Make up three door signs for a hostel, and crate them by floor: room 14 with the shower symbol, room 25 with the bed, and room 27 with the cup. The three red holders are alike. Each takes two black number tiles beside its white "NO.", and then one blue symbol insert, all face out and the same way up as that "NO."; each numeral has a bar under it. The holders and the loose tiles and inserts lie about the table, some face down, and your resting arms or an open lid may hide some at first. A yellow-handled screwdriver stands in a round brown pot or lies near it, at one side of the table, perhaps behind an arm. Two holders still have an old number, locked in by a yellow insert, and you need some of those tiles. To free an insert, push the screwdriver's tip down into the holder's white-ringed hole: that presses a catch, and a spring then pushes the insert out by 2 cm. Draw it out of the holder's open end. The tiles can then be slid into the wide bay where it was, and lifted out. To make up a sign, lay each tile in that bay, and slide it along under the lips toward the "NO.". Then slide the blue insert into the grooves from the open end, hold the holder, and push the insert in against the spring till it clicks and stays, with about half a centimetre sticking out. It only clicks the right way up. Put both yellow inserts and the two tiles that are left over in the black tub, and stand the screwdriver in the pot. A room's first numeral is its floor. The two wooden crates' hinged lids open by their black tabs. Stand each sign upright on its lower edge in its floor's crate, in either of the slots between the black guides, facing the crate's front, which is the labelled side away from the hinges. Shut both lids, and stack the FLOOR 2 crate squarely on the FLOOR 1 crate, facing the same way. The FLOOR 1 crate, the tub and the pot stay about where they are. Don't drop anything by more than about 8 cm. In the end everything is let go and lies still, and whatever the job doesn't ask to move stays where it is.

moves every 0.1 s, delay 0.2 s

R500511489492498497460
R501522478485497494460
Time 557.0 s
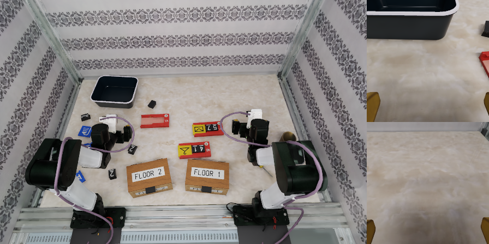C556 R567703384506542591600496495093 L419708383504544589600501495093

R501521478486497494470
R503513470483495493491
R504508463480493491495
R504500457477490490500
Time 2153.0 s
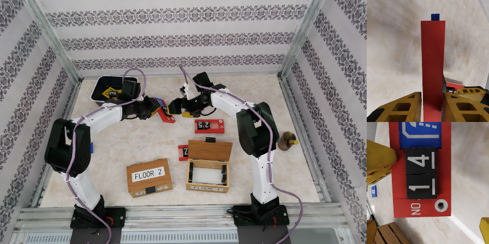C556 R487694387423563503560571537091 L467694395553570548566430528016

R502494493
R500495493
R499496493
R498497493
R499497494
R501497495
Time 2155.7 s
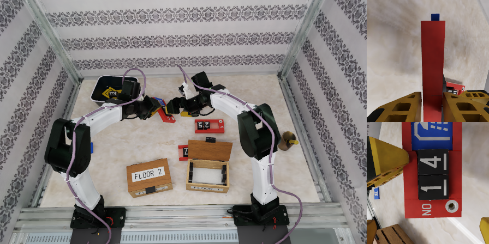C556 R483691386422562506559571539091 L468694395554569548566430528016

R490526505496500499500
R491525504496500499500
R491522504497500499500
R490521504497500499500
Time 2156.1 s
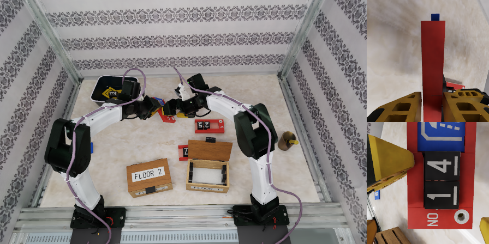C556 R480694385421562504558572538091 L468694395554569548566430528016

R489523503497500498500
R491523504497500498500
R493520504497500499500
R495516506
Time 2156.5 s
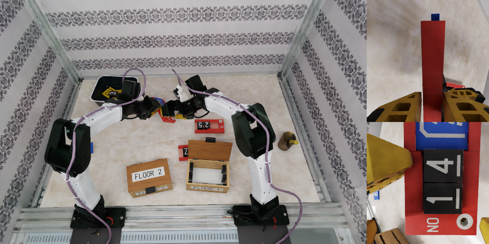C556 R479695385422562504558572538091 L468694395554569548566430528016

R496515506
R496515506
R496515506
R497513505
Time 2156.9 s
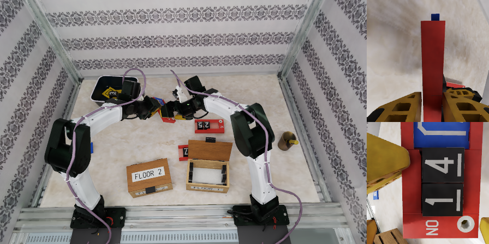C556 R478696385422562503558572538091 L468694395554569548566430528016

R498508503
R498499502
R498494502
R499494501
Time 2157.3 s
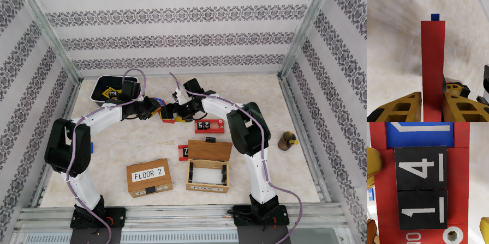C556 R477701386423563502560572536091 L468694395554570548566430528016

R500497500
R500497499
R500498499
R500498499
R500498499
R500498499
R500498499
R500498499500500500469
R500498499500500500469
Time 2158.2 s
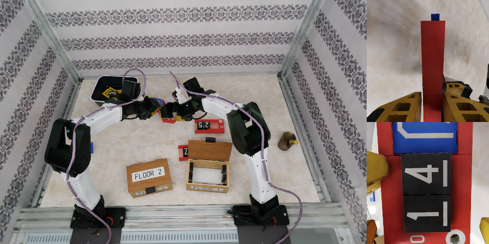C556 R477701386422563502559572536091 L468694395554570548566430528016

R500498499500500500483
R500498499500500500491
R500498499500500500490
R500498499500500500490
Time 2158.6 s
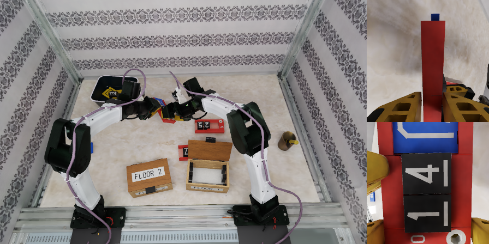C556 R477700386422563502559572536070 L468694395554570548566430528016

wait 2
L500499501500500500522
L500499501500500500522
L499499501500500500515
L498502499
L498504498
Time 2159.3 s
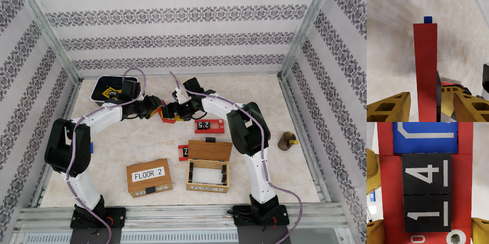C556 R477701386422563502559572536070 L468693396555568549565429526036

L497504498
L491501491496500502500
L485498485494500502500
L478489479495500502500
L476483478496500502500
L474485478497500503500
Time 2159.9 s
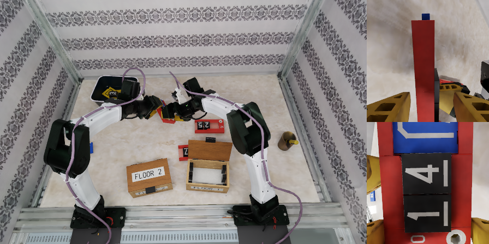C556 R477701386422563502559572536070 L468692394555569547565429527036

L479497480496500504500
L483504484496500504508
L484508487496499504508
L484508490497498504500
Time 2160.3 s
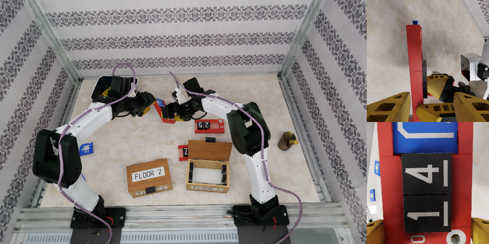C556 R477701386422563502559572536070 L463681391555567550564428526038

L488511492497499504500
L493517493496500504500
L495522494495500504500
L497524495495500504500
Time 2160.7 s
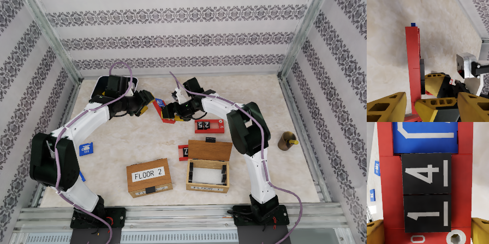C556 R477701386422563502559572536070 L461679390554566552564427525044

L499526496495500504500
L498526497495500504500
L497526497495500504500
L497526497495500504500
L497526497495500504500
L497526497495500504500
L497526497495500504500
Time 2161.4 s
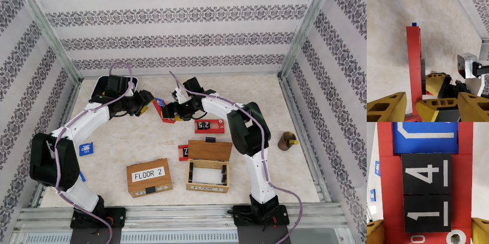C556 R477700386422563502559572536070 L461679390554566552564427525044

L497524497496500504500
L497518498497500504500
L498508500
hold
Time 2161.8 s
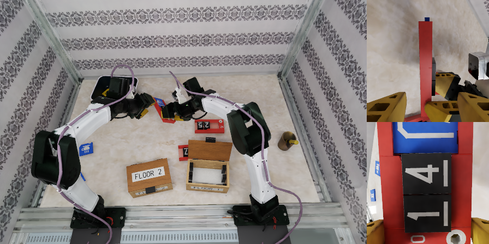C556 R477700386422563502559572536070 L461684389554569549565429528044

hold
hold
hold
hold
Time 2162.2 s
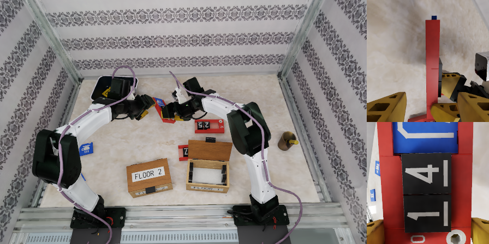C556 R477700386422563502559572536070 L461686389552570548566431528044

L505502505501500498500
L510505510502500498500
L513510512
L513512511500500498500
L511508510
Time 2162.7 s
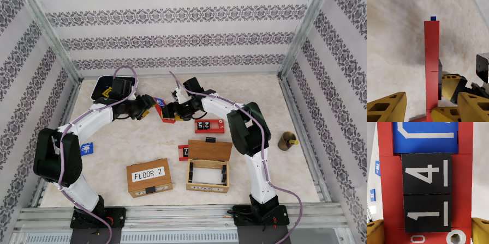C556 R477700386422563502559572536070 L462687390553570548567431527044

L508505510500498497500
L506500509501498497500
L505498509501498497500
L505499508501498497500
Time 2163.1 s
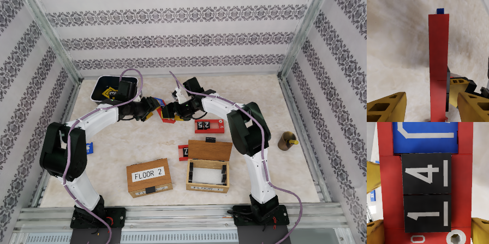C556 R477700386422563502559572536070 L465693392553571547568431527044

L506500508500498498500
L507501507
L506500507500498498500
L504496507500498497500
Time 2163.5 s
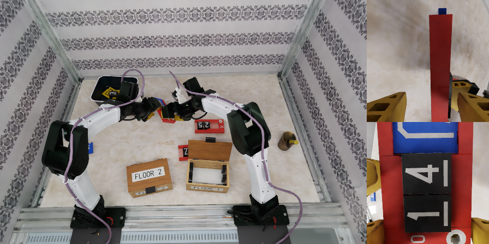C556 R477700386422563502559572536070 L466695393553571546568432527044

L502493508501497497500
L502492507501497497500
L502492507501497497500
L501492507501498497500
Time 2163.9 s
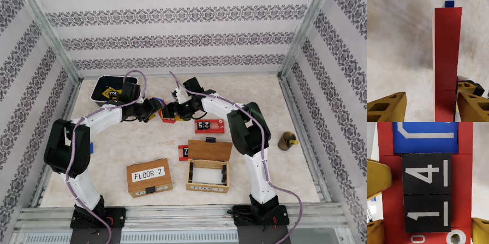C556 R477700386422563502559572536070 L467696393553571546568432527044

L501493506
L501493505
L500496504
L499498502
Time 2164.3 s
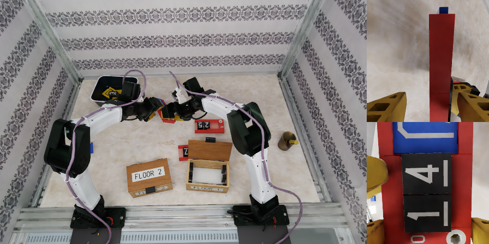C556 R477700386422563502559572536070 L467695394554570547566431528044

hold
hold
hold
L500501499500500501464
L500500499500500501464
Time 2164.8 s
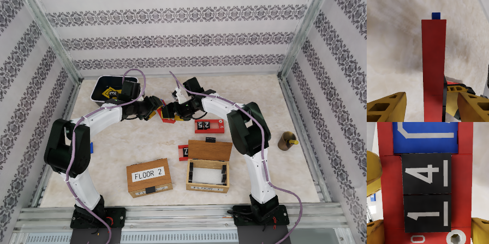C556 R477700386422563502559572536070 L468694395554569548566430528044

L500500500500500500481
L499501500499500500493
L499501499499500500493
L500501499500500501493
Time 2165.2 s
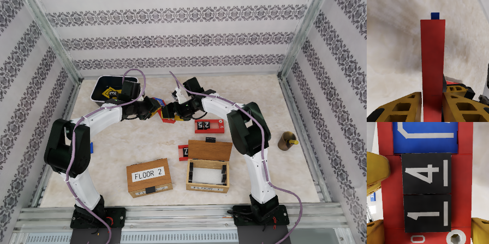C556 R477700386422563502559572536070 L468694395554569548566430528016

hold
hold
R500501500500500500522
R500501500500500500522
R500501500500500500515
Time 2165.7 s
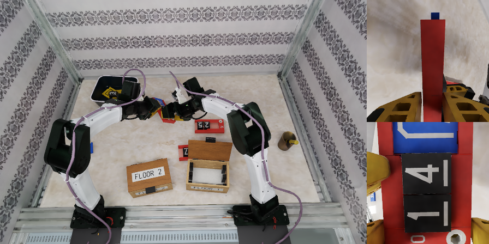C556 R477700386422563502559572536075 L468694395554570548566430528016

L501497500
L501495501
L501495501
R509498498499500499500 L501496501
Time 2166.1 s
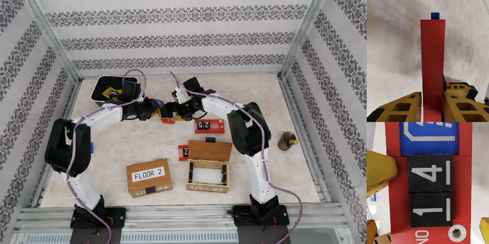C556 R477700386422563502559572536091 L467695394553571547566431529016

R518495495498499498500 L501496501
R527488495498499498500 L501496501
R531484495497500498500 L501496501
R531486495495501499500 L501496500
R525492492494500499500 L501496500
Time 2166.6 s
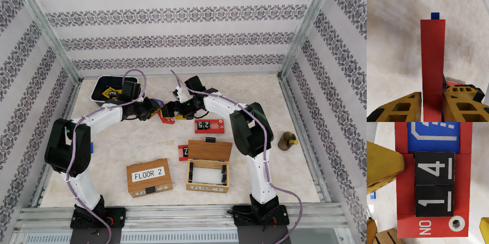C556 R480697386422563503559571539091 L467695394553571547566431529016

R519497491494500499500 L501496500
R515500492494501499500 L501496501
R513501493494502499500 L501496500
R507503493494501499500 L501496501
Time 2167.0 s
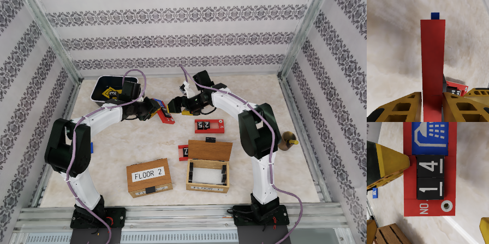C556 R486691387422563506560570539091 L467695394553571547566431529016

R502506493494501499500 L501496500
R499509493494500499500 L501496501
R498511493494500499500 L501496500
R496512494494500499500 L501496500
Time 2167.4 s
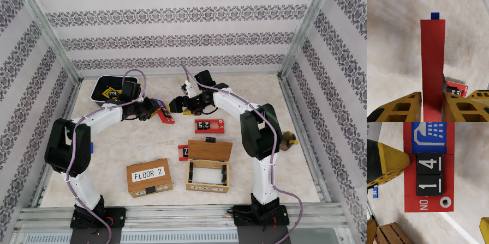C556 R487690387422563506560570539091 L467695394553571547567431529016

R495513493494500499500 L501497501
R496512494494500499500 L501497501
R497512495494501499500 L501497501
R499512497494501499500 L501497501
R499512497494501499500 L501497501
R499512497495501499500 L501497500
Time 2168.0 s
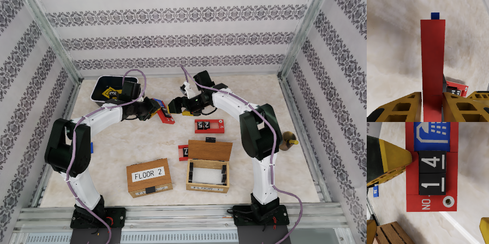C556 R487691386422563505560570539091 L467695394553571547567431529016

R499512497495501499500 L501497500
R499512497495500499500 L501497500
R500510498496500499500 L500498500
R500509499
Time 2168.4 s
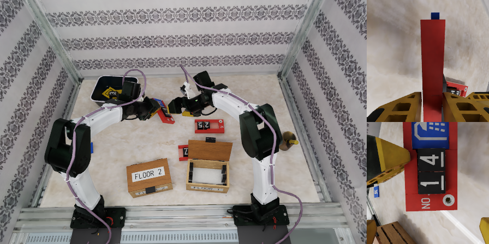C556 R486691385423563505560571537091 L467695395553570548566431529016

R500508499
R500506499
R500502499
hold
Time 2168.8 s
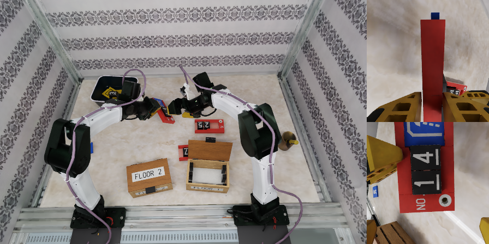C556 R486694385423564504561571535091 L467694395553570548566431528016

R500498499
hold
hold
R500498500
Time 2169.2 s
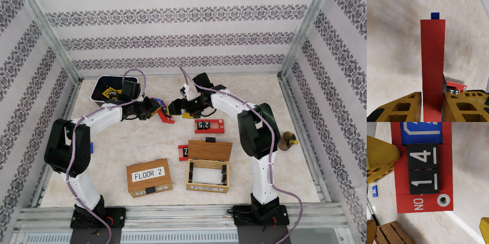C556 R486694385423564503561571535091 L467694395553570548566431528016

R500498501
R500498501
R500498501
R500498501
R492500505503500502500
R484502508504500504500
R480507507504500504500
R478509507503500504500
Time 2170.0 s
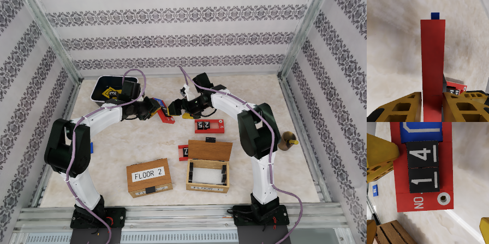C556 R486694385423564502561572535091 L467694395553570548566431528016

R482508506503500504500
R486507507503500503500
R490504507504501503500
R491503506503501502500
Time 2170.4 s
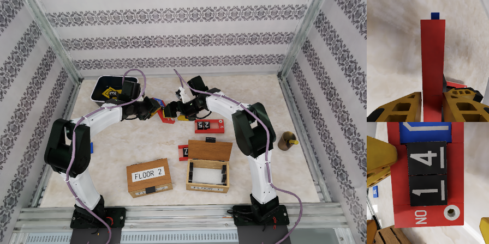C556 R480698384422563501559573535091 L467694395553570548566431528016

R490503505503500502500
R490506504
R490508504
R491505505
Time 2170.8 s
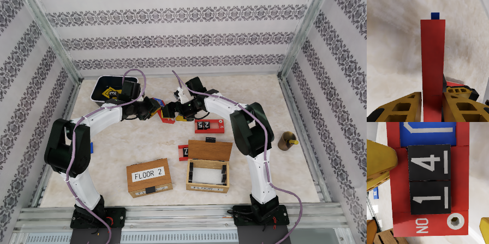C556 R479699384422562501558573535091 L467694395553570548566431528016

R493502506503501501500
R495500506503501501500
R497500506503501501500
R497500507503501501500
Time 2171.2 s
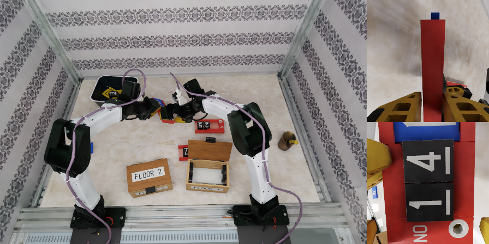C556 R477701384422562500558573535091 L467694395553570548566431528016

R497500507503501501500
R497500506503501501500
R498499505
R499498504
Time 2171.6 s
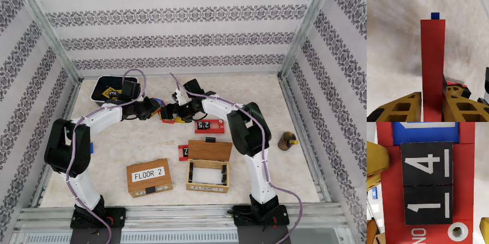C556 R477701385421561501558574535091 L467694395553570548566431528016

R500499502
hold
hold
hold
